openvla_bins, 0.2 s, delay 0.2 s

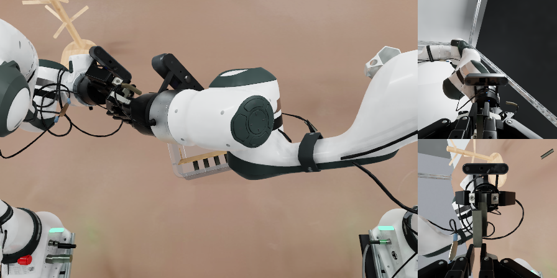R -188 -53 680, -70 -8 71, 58 52 63, 13. L -176 -113 729, 70 6 -71, -58 -53 -62, 13. Camera 1037, -1 -36 -93

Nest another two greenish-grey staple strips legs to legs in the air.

128 128 128 128 128 128 0 128 128 128 128 128 128 1
